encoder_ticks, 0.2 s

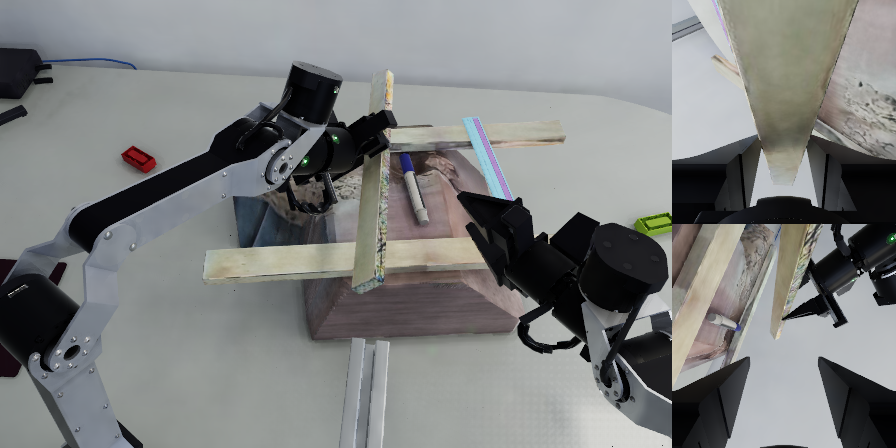R joints 23 54 32 15 -17 69, 299 -114 287, 77 63 -13, -11 33 94, 65. L joints -30 100 85 -18 7 -53, 429 6 257, 64 -53 -56, -3 71 -70, 38. Camera -113 4 777, 61 6 -79, 10 -99 0
2309,2659,2408,2214,1859,2828,65,1704,3191,3010,1838,2131,1441,38

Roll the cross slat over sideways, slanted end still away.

2309,2659,2408,2214,1859,2828,65,1724,3166,2939,1956,2196,1374,0
